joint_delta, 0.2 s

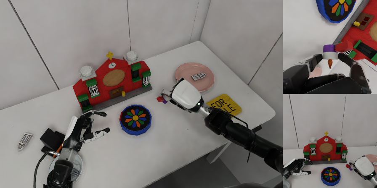R joints -5 -33 27 -18 -75 8 1, 475 -180 115, 67 9 -74, 59 54 60, 34, tips -9 122 177, -7 178 178, -9 118 108, -35 125 113, -59 129 105. L joints -15 30 -19 -3 -14 7 -19, 464 95 152, -12 -96 -24, 94 -19 27, 43, tips 9 117 182, 9 183 180, 12 122 112, 39 125 116, 64 129 106. Camera 92 140 789, 53 -28 -80, -46 -89 0

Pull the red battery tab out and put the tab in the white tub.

R495571479514529492474479t500500500 L509414507528478485544499t500500500i500499500
